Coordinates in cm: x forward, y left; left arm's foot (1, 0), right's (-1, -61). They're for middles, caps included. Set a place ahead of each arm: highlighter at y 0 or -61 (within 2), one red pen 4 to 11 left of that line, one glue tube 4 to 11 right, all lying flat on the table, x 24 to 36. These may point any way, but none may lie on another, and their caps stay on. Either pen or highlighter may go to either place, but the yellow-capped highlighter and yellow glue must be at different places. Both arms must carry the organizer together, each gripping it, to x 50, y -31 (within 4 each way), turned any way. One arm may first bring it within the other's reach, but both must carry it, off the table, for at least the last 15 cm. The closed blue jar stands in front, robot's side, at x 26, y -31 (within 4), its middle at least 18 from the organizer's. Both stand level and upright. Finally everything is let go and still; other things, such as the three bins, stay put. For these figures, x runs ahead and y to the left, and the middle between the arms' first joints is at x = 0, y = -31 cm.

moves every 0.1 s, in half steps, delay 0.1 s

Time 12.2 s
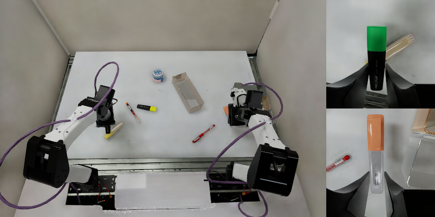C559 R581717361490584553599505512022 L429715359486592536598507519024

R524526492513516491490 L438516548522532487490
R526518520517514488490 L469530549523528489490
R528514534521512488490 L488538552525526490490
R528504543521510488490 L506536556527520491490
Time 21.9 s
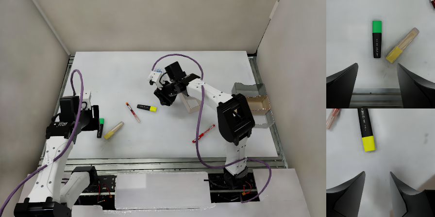C559 R495710389440577522536501593039 L419696353500576565600499501061

R394490510503454513500 L489494504503496504500
R418490499501462512500 L489494504503496504500
R434490494501468512500 L489494504504496504500
R453490488499476511500 L488494505504496504500
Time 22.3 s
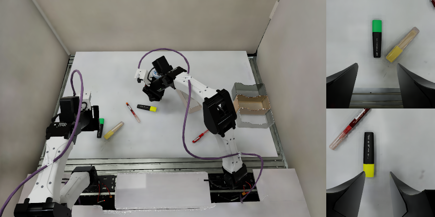C559 R482710394435575512520501598039 L419696352500576565600499501061

R464488487500482509500 L488494505504496504500
R470488488502486510500 L488492505504496504500
R471488490502488510500 L488492505504496504500
R471488490503488513500 L488492505504496504500
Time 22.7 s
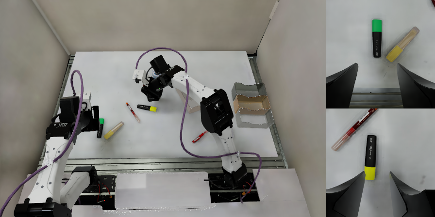C559 R480710393435576509516502599039 L419697352500576564600499501061

R471488490503488513500 L488492505504496504500
R470488492503488513500 L488492505504496504500
R470488492504488511500 L490492506504496504500
R470488492504488511500 L490494506
R470488492504488511500 L493494505
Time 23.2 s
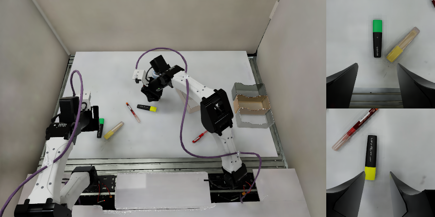C559 R480710393435576509516502599039 L419696352500576565600499502061

R470488492504488511500 L495494506
R470488492504488511500 L495494506
R470488492504490511500 L495494506
R470488492502490510500 L495494506
R470488492501490512500 L495494506
R470488492501490512500 L495494506
R470486492503490513500 L496494507
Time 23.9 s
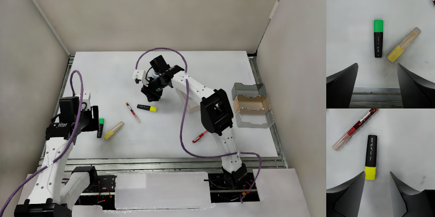C559 R480710393435576509516502599039 L418696352499576565600500502061

R470488492503490513500 L497494505
R470486492503490513500 L499494506
R470488492503490513500 L499496506
R470488492504490511500 L499494506
R464502487504494511517 L499494506
R459520480504500511517 L499494506
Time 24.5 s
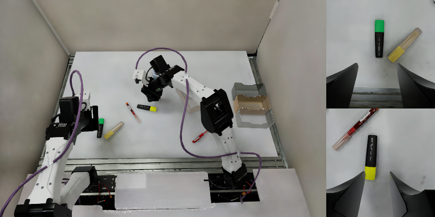C559 R480710393435576508515502599042 L418696352498576565600500503061

R456546476504508511512 L499496506
R456558480504514511500 L499496506
R456544498511516514500 L499496506
R455524518515516519500 L500496504
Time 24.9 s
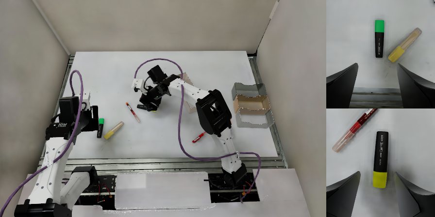C559 R479723387438578507519507598056 L418696352498576565600500503061

R459514524517512520500 L500496504
R462512522514506516500 L500496504
R465508516513502515500 L500496504
R466508510510498512500 L500496504
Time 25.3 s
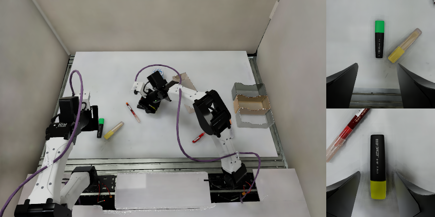C559 R477727389437576514525504597056 L418696352498576565600500503061

R471512504506498510500 L500496504
R473512500504496509500 L500496504
R476508499504496509500 L500496504
R477504497504496509500 L500496504
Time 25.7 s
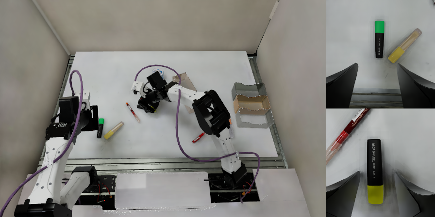C559 R476728390436575515526502597056 L418696353498576565600500503061

R477504497504496509500
R478504496503496508500
R478504496503496508500
R478504496503496508500
R478504496503496508500
R478504496503496508500
R478504496503496508500
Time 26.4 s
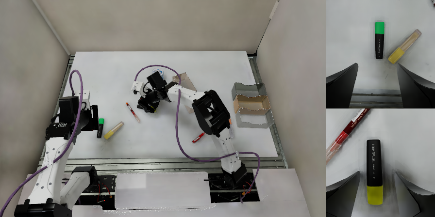C559 R476728390436575516526502597056 L418696353498575566600500503061

R479504496503496508500
R484502496502498505500
R489500499
R494498499
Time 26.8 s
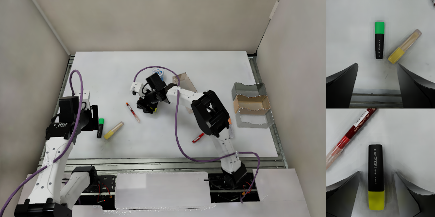C559 R474729390434574516525501597056 L418696353498575566600500503061

R496498500
hold
R496498498
hold
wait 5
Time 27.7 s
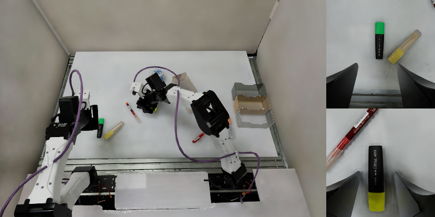C559 R473729390434573517525501597056 L418696353498575566600500503061

hold
R498500499499498502460
R498500499499498502460
R500500500500498500464
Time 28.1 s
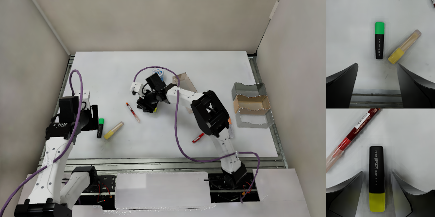C559 R473729390433573516525501597035 L418696353498575566600500503061

R500500500500500500485
R502500501500500500485
R502500501500500500485
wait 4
R501474503 L513502513500502500520
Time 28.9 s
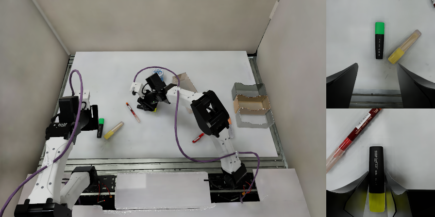C559 R473729389433573516525502597025 L418696353498575566600500503061

R501448503502504501490 L526504529503506499520
R510402503502516501490 L549506558504510500515
R519356503502530501490 L569504581508512497500
R561330503504544500490 L583502604513512497500
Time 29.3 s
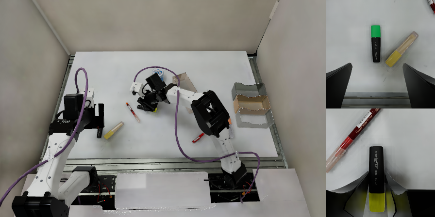C559 R474728388434574515527504596025 L422697357500576565600501498081

R594316509510554503490 L588498615518510495500
R638356506511560501490 L590494620521510495500
R674418501505564498490 L591492623521510495500
R692472504501566494490 L592492624521512495500
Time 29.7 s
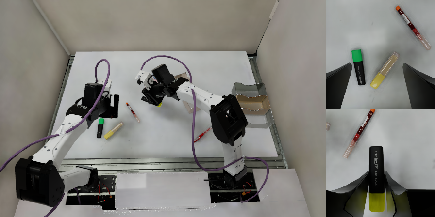C559 R485705386437571530545503589025 L436700372507575566599502488081

R690490509501566494490 L593492622519512494500
R679480513508564497490 L593494618519514494500
R672466514513562500490 L592494612517514493500
R670458513515560501490 L589494604517514493500
